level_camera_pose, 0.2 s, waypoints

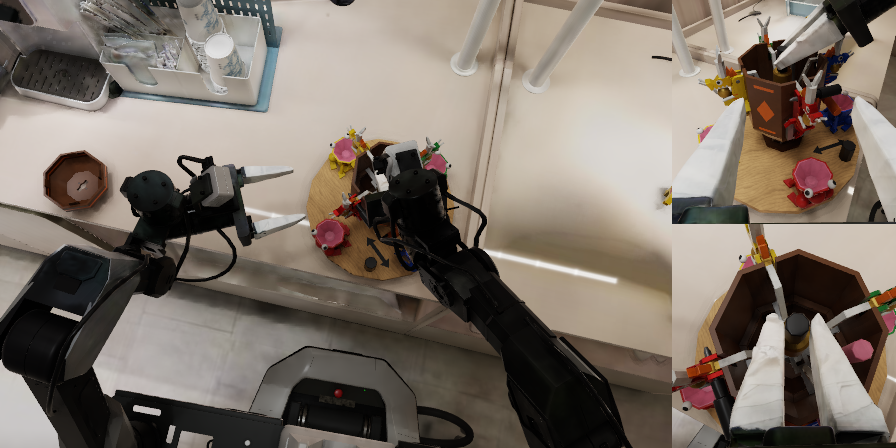R 80 747 295, -19 63 75, 97 0 25, 14. L -68 706 251, 96 9 25, 25 0 -97, 69. Camera 935, 0 96 28, 100 0 0
R520687324481563575597500525014 L483677313596509525525500403069

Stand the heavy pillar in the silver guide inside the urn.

R521688324481564575597500525000 L483677313596509525525499403070
